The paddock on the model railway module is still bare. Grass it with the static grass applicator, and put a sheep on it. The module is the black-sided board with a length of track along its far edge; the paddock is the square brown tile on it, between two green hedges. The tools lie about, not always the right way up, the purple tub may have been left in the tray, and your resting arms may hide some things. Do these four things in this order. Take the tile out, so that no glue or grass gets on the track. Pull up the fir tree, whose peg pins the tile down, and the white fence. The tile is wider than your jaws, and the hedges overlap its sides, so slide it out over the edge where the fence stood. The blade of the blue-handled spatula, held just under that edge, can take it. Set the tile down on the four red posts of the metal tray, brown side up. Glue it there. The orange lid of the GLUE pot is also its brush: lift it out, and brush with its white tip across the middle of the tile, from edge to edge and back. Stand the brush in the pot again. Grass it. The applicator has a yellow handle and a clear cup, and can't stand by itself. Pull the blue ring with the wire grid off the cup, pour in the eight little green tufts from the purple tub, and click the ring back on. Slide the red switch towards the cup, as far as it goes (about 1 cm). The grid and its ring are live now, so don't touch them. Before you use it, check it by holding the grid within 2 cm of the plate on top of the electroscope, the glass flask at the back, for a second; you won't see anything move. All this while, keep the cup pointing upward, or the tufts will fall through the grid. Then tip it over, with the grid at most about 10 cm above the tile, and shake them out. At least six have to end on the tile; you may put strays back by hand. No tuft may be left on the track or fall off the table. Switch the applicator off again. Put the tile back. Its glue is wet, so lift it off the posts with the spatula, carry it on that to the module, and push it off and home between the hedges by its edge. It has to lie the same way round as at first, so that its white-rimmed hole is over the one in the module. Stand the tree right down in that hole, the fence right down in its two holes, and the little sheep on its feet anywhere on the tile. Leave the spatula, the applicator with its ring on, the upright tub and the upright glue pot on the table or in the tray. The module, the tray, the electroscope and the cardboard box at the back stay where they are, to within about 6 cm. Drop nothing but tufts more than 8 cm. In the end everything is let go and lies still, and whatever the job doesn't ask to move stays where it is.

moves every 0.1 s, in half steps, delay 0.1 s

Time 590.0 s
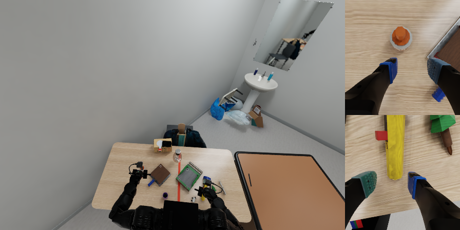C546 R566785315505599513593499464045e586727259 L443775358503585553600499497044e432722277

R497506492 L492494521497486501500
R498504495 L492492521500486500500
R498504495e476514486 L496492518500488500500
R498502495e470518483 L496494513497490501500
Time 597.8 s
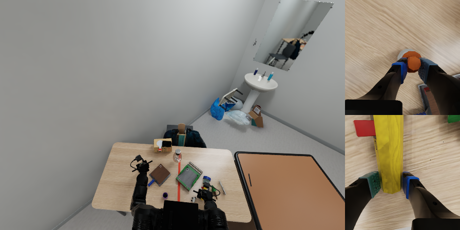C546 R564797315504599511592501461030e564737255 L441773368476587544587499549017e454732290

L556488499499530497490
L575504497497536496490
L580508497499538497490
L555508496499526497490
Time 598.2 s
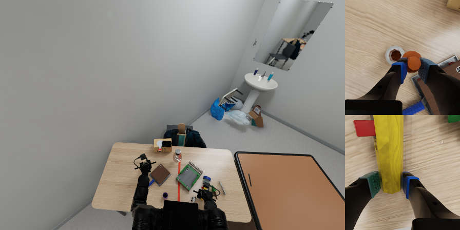C546 R564797315504599511592501461030e564737255 L453771369487587548596500527017e455733289

L548506497500524500490
L549504500500526500490
L549504500501526498490
L539508502501520498490
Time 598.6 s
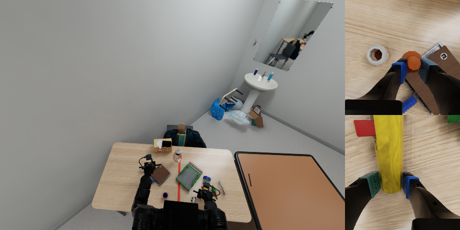C546 R564797315504599511592501461030e564737255 L462771368495587549599499511017e456734288

L531510500500516500490
L529512501500514500490
L524510501500512500490
L518508500500508500490
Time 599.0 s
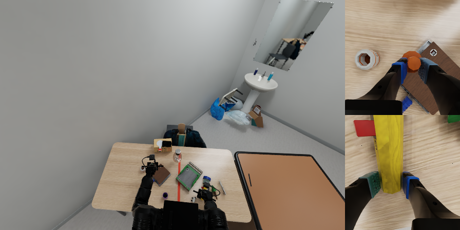C546 R564797315504599511592501461030e564737255 L466773368499587550600500501017e456734288

L513508500501506498490
L513510502501506498490
L513514500
L514514498498506499490
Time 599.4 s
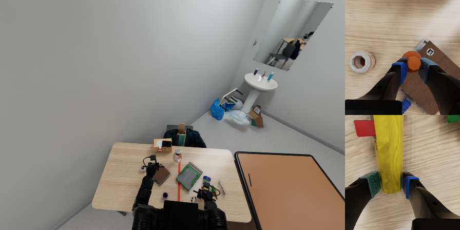C546 R564797315504599511592500461030e564737255 L468775369501586550600500498017e457734288

L510508498
L504502500
L504500502
L504500502
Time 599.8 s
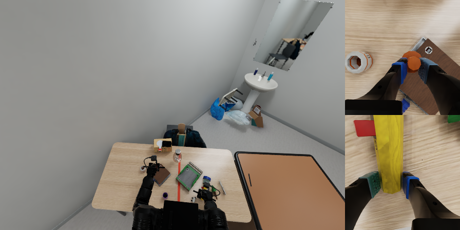C546 R564797315504599511592500461030e564737255 L469776368502587550600500496017e457734288

hold
L504498502
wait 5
L501506498
L501512494499498502490
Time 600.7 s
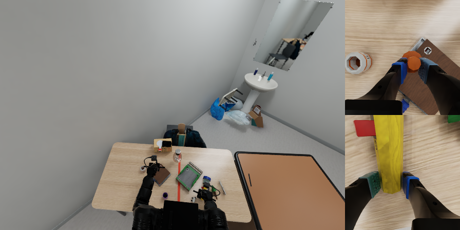C546 R564797315504599511592500461030e564737255 L469776369503587550600499496016e457734288

L499514493
L501512494
L498512495
L500510496
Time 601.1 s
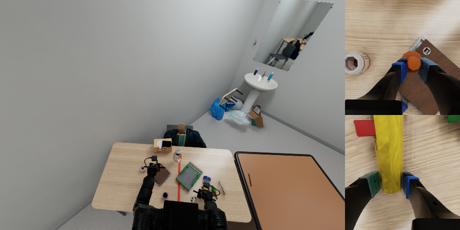C546 R564797315504599511592500461030e564737255 L470777369503586550600499496016e458735288

L498510495
L497508496
L497510496
L497510496
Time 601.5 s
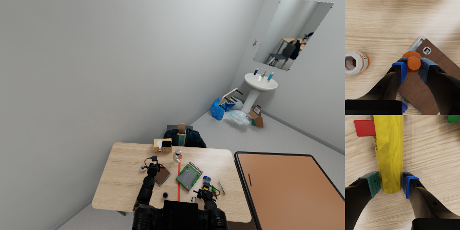C546 R564797315504599511592500461030e564737255 L470778369503586550600499496016e458735288

L497508496
L500500500500500500490
hold
hold
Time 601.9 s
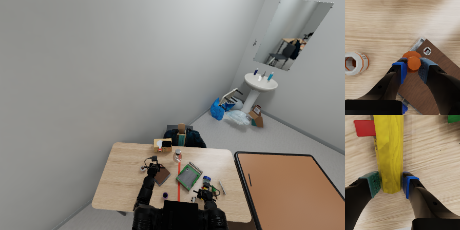C546 R564797315504599511592500461030e564737255 L470778369503586551600499496016e458735288

hold
L502504492
L504506488
L505510485497500501490
L503510486
L508510484
L509508482
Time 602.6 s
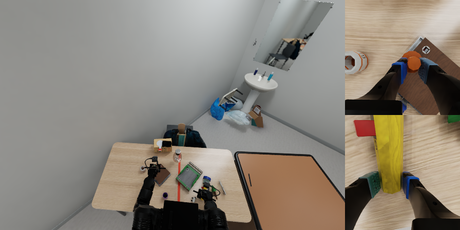C546 R564797315504599511592500461030e564737255 L471778368502586552600500496016e458735287

L513510479
L513510479
L514510480
L514508480
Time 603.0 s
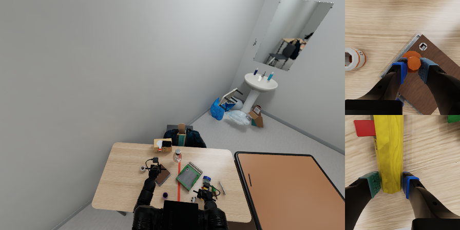C546 R564797315504599511592500461030e564737255 L472778366502585552600500496016e458736286

L512508481
L510510480
L512510481
L512508481
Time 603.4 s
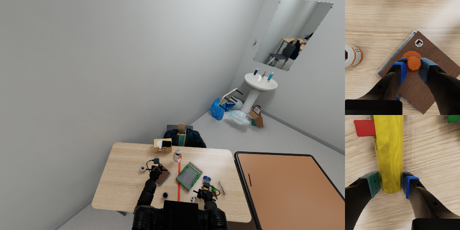C546 R564797315504599511592500461030e564737255 L475778364502585552600500496016e459736284

L514508480
L513510479
L513510479
L511508483
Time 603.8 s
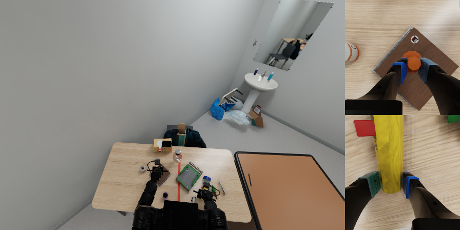C546 R564797315504599511592500461030e564737255 L477778362502585552600500496016e460737282

L511508483
L512508481
L513508478
L515508479
